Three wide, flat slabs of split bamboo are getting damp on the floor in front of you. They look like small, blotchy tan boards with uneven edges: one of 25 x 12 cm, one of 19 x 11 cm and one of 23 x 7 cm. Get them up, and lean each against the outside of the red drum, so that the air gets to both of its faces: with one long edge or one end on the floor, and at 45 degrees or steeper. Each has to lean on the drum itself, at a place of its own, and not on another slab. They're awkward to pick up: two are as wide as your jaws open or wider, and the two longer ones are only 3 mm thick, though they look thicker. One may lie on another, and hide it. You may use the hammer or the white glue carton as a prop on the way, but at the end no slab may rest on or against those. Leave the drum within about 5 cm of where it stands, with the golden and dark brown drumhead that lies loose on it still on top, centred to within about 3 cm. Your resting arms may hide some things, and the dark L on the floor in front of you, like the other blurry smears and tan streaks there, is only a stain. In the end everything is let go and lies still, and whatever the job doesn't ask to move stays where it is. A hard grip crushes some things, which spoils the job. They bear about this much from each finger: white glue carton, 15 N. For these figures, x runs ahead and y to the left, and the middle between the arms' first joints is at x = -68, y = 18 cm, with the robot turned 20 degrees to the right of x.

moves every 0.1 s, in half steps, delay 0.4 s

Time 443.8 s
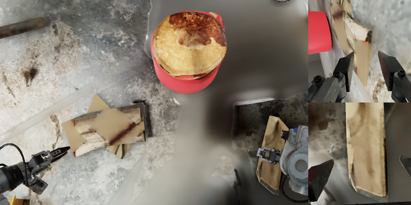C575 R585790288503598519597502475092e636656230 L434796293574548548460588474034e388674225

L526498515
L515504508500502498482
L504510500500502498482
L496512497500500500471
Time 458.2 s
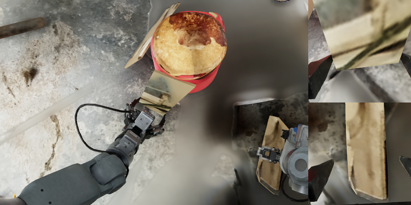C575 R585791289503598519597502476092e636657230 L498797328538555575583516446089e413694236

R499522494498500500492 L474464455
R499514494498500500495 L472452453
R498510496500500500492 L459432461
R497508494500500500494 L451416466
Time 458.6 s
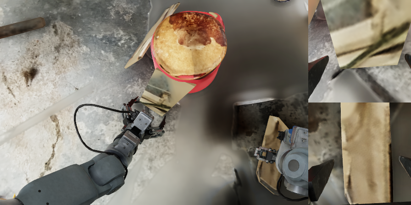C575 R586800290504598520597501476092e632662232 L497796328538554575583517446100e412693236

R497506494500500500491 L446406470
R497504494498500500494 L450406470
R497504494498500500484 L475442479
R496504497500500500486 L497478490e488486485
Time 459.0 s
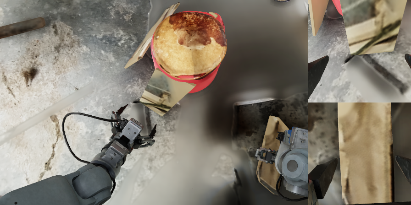C575 R586803290504598520597501476082e631664233 L488785319537555575583517446100e399685231

R494504497500500502489 L505498495e503502488
R494504497500498502489
R494504497500498502489
R493504495
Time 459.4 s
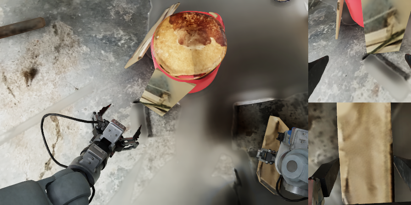C575 R586803290504598519597500476074e631664233 L480772315538554575583517446100e387673228

R494504497
R494504497
R494504497
R494504497
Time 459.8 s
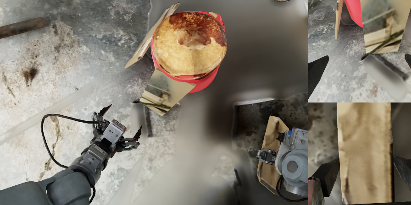C575 R586803290504598520597501476074e631664232 L480771315537554575583517447100e387673227

R494504497
R493490495
R491478493
R477466513501502512490
R464460535505506524490
R451464564512510533490
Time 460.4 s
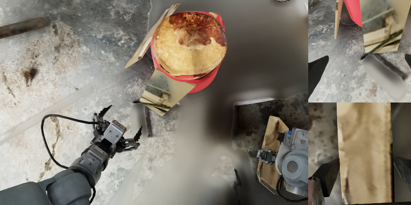C575 R586803290504598520597501476074e631664232 L480772315538554575583517446100e387673227

R447474575517510538490
R445486577517512542490
R451490579517514542490
R449494575515514540490e479536494
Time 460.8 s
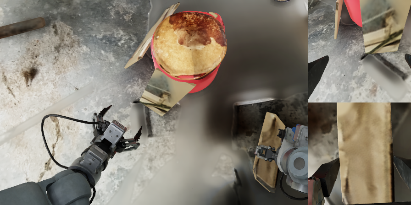C575 R582798291496598521596509475074e633660231 L480771315538554575583517446100e387673227

R447496575515512540490e471544495
R445496575515514542490
R451498575515514542490
R450498573515514542490
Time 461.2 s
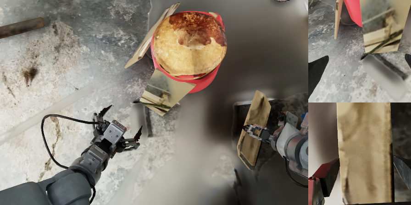C575 R568792309466587535585544471074e632662231 L480771315538554575583517446100e387673227

R451498575515514542490
R452502570513512539490
R458506566512512535490
R466516553509510523490
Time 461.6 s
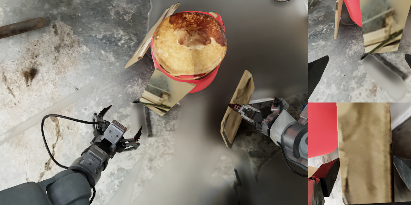C575 R555789325445568548564572471074e625671233 L480771315538554575583517446100e387673227

R471522544506506515490
R479524529503504508490
R488528520e452526516
R493522509
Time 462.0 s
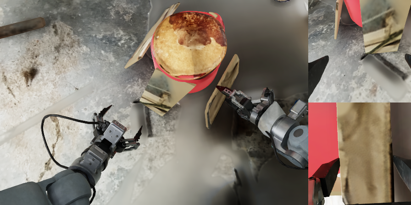C575 R544788338433546558540588476074e613683238 L480771315538554575583517446100e387673227

R493512507
R492506503
R492506501
R492506501
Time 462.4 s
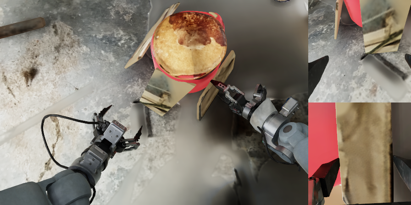C575 R541792342432541561535591477074e603688243 L480771315538554575583517446100e387673227

R492506501
R492506501
R492506501
R492506501
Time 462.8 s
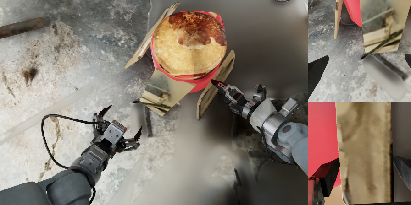C575 R541793343432540561533591477074e601689243 L480771315538554575583517446100e387673227

R492506501
R492504499498500500514
R492502499
R492500499500498500510
R498500498
R507502491
R512502486
R524496481
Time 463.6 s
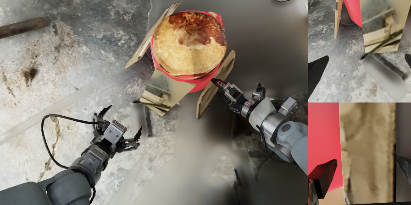C575 R540792344432540561533592477082e601689243 L480771315538554575583517446100e387673227

R529490476
R543472471
R550454468
R560434466
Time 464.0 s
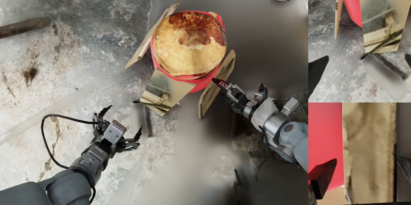C575 R543792343432540561534591477085e603688242 L480771315538554575583517446100e387673227

R560420466
R562414466
R560412466
R532448478e536462461
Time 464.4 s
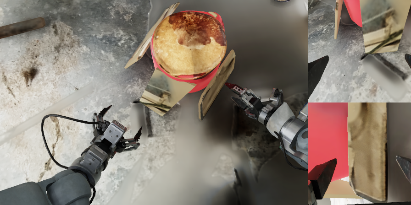C575 R553785337432541561534591477085e614682236 L480771315538554575583517446100e387673227

R503482492e508492481
R487500496
R494502497
R496500499
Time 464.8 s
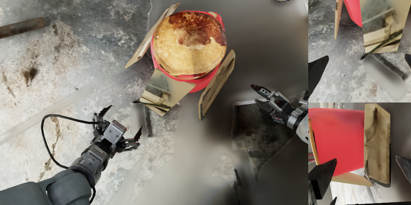C575 R567770332432541561534591477085e627670227 L480771315538554575583517446100e387673227

R496500499
hold
hold
hold
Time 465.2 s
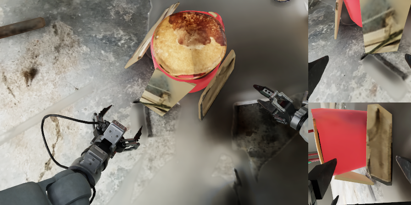C575 R567768331432540561534591477085e628670225 L480771315538554575583517446100e387673227

hold
hold
hold
hold
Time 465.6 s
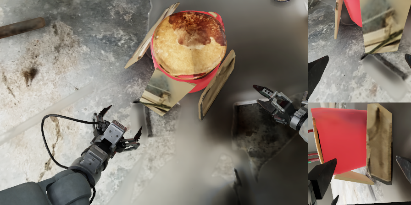C575 R566768331432541561534591477085e628670225 L480771315538554575583517446100e387673227

hold
hold
hold
hold
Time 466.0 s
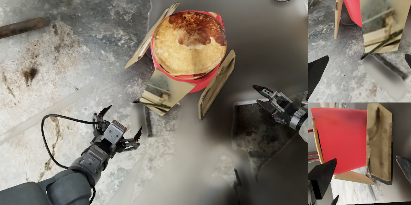C575 R566768331432541561534591477085e628670225 L480771315538554575583517446100e387673227

hold
hold
hold
hold
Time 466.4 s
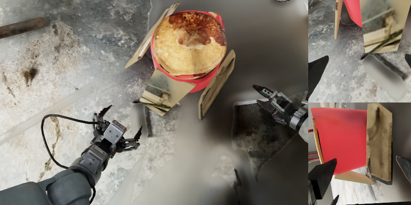C575 R566768331432541561534591477085e628670225 L480771315538554575583517446100e387673227

done
